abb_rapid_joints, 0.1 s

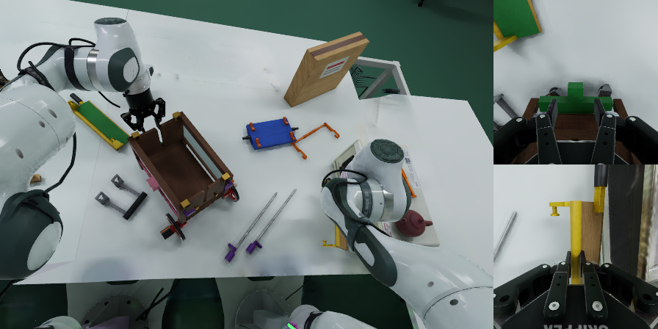R joints -25 -24 20 -149 -4 126 6, 396 -448 124, -1 -20 -98, -15 -97 20, 15. L joints -22 33 6 -81 -16 101 -46, 627 182 108, -24 -16 -96, 61 -79 -2, 49. Camera 150 11 868, 43 -18 -89, -2 -98 19
T_ROB_R: MoveAbsJ [-25.0,-23.8,20.4,-149.2,-4.2,126.3,6.4], vmax, fine, tool0;
T_ROB_R: g_MoveTo 14.6;
T_ROB_L: MoveAbsJ [-22.3,32.7,6.5,-80.5,-16.5,100.7,-45.5], vmax, fine, tool0;
T_ROB_L: g_MoveTo 49.0;

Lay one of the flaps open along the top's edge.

T_ROB_R: MoveAbsJ [-23.7,-24.9,18.8,-148.9,-1.9,124.5,3.1], vmax, fine, tool0;
T_ROB_R: g_MoveTo 0.0;
T_ROB_L: g_MoveTo 48.7;
